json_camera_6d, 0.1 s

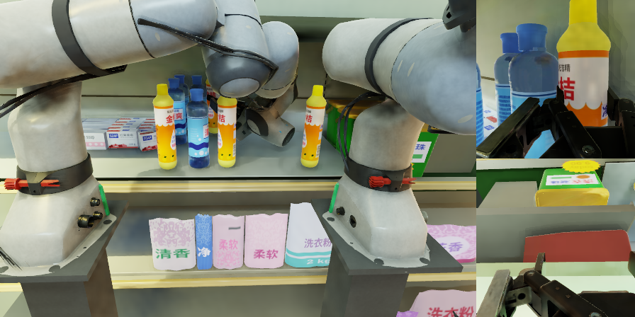R 482 -299 633, -2 60 80, -100 1 -4, 88. L -88 -228 1124, -72 -48 51, 68 -28 68, 45. Camera 369, 2 -92 -38
{"right": {"position": [0.482, -0.299, 0.633], "rotation": [0.032, 0.796, -0.604, -0.999, 0.011, -0.039], "gripper": 0.088}, "left": {"position": [-0.088, -0.228, 1.124], "rotation": [0.182, -0.833, -0.522, 0.675, -0.281, 0.682], "gripper": 0.045}}

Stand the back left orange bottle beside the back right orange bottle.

{"right": {"position": [0.482, -0.299, 0.633], "rotation": [0.032, 0.796, -0.604, -0.999, 0.011, -0.039], "gripper": 0.088}, "left": {"position": [-0.090, -0.233, 1.119], "rotation": [0.185, -0.840, -0.509, 0.670, -0.271, 0.691], "gripper": 0.005}}
